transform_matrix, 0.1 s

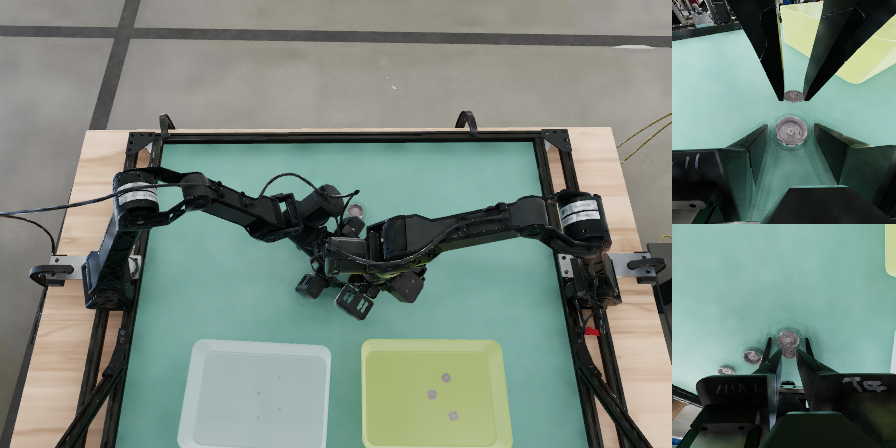R 24 -32 60, 15 18 -97, -84 54 -3, 16. L 35 -15 11, -44 -69 -58, -85 52 2, 53. Camera -300 12 1017, 41 1 -91, 0 -100 -1
right matrix: -0.519 -0.842 0.149 0.024 -0.822 0.539 0.184 -0.032 -0.235 -0.026 -0.972 0.060; gripper: 0.016
left matrix: -0.287 -0.851 -0.440 0.035 -0.504 0.525 -0.686 -0.015 0.815 0.025 -0.579 0.011; gripper: 0.053

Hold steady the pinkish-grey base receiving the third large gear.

right matrix: -0.519 -0.840 0.160 0.026 -0.819 0.542 0.188 -0.031 -0.244 -0.033 -0.969 0.060; gripper: 0.011
left matrix: -0.287 -0.851 -0.441 0.034 -0.504 0.525 -0.686 -0.015 0.815 0.025 -0.579 0.011; gripper: 0.051
